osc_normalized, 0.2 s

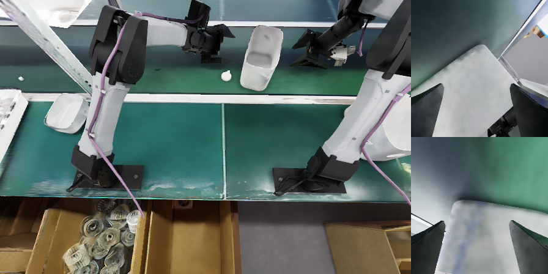R 466 -334 71, 20 26 -94, -97 21 -15, 79. L 513 -81 62, 43 -65 -62, 77 -9 63, 81. Camera -87 2 567, 38 1 -92, 2 -100 -1

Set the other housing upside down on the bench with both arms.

[-0.023, 0.027, -0.035, 0.167, 0.102, -0.043, -0.83, 0.000, 0.000, 0.000, 0.000, 0.000, 0.000, -0.85]
